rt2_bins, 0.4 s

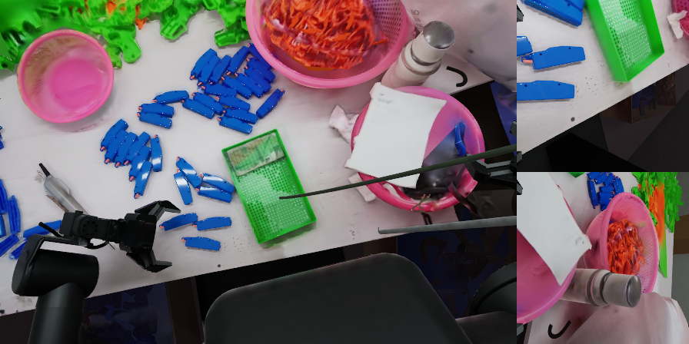R 263 -422 230, 76 33 -56, 38 -92 -3, 107. L 197 200 64, -22 -67 -71, -95 31 0, 107. Camera 153 27 886, 19 -4 -98, -19 -98 0

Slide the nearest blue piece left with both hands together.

0 166 172 112 132 120 148 0 128 128 128 128 128 128 0
